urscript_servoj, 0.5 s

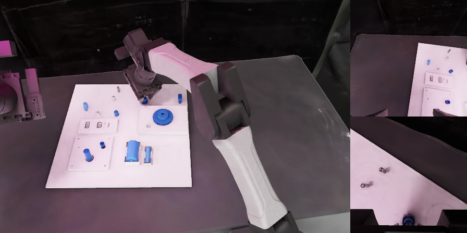R joints 23 140 124 -45 0 0, 508 -34 29, 44 19 -88, 39 -92 0, 31. L joints -1 72 72 -42 -1 0, 336 244 219, 74 0 -67, -1 -100 -1, 74. Camera -124 0 706, 62 -13 -77, -20 -98 1
servoj([0.4022, 2.4426, 2.1586, -0.7891, 0.0031, -0.0014]) # right
rq_move(148) # right
servoj([-0.0194, 1.2630, 1.2501, -0.7269, -0.0118, -0.0015]) # left
rq_move(0) # left

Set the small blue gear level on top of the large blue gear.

servoj([0.4001, 2.4397, 2.1500, -0.7619, -0.0008, -0.0061]) # right
rq_move(149) # right
rq_move(1) # left
